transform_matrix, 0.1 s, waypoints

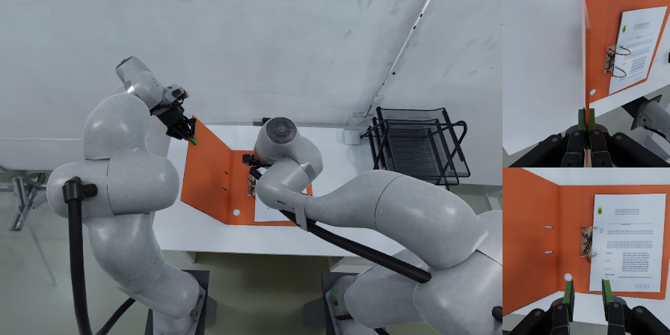R 381 24 271, 27 11 -96, 7 -99 -9, 36. L 496 272 235, -23 -47 -85, 4 -88 47, 4. Camera -94 47 1144, 47 1 -88, 2 -100 0
right matrix: 0.961 0.068 0.266 0.381 0.040 -0.993 0.108 0.024 0.272 -0.093 -0.958 0.271; gripper: 0.036
left matrix: 0.972 0.038 -0.230 0.496 -0.077 -0.879 -0.470 0.272 -0.220 0.475 -0.852 0.235; gripper: 0.004

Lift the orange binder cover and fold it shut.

right matrix: 0.955 0.038 0.294 0.358 0.018 -0.997 0.073 0.053 0.296 -0.064 -0.953 0.327
left matrix: 0.977 0.029 -0.212 0.496 -0.044 -0.942 -0.334 0.211 -0.210 0.335 -0.919 0.261; gripper: 0.000
